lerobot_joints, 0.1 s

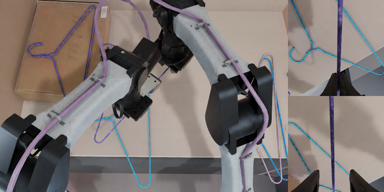R joints 21 125 113 -78 0 60, 394 -55 148, -1 0 -100, -63 -78 0, 35. L joints -31 98 74 -66 0 8, 261 54 142, -1 1 -100, -63 -78 0, 3. Camera 18 15 836, 38 0 -93, 1 -100 0
{"right_j1.pos": 21.2, "right_j2.pos": 125.3, "right_j3.pos": 112.9, "right_j4.pos": -78.0, "right_j5.pos": -0.3, "right_j6.pos": 60.2, "right_grip.pos": 40, "left_j1.pos": -30.9, "left_j2.pos": 98.4, "left_j3.pos": 74.1, "left_j4.pos": -66.4, "left_j5.pos": 0.0, "left_j6.pos": 8.0, "left_grip.pos": 4}

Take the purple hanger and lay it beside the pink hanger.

{"right_j1.pos": 21.6, "right_j2.pos": 125.8, "right_j3.pos": 112.1, "right_j4.pos": -77.3, "right_j5.pos": 0.4, "right_j6.pos": 60.6, "right_grip.pos": 40, "left_j1.pos": -31.0, "left_j2.pos": 98.7, "left_j3.pos": 74.1, "left_j4.pos": -66.5, "left_j5.pos": -0.3, "left_j6.pos": 7.8, "left_grip.pos": 0}
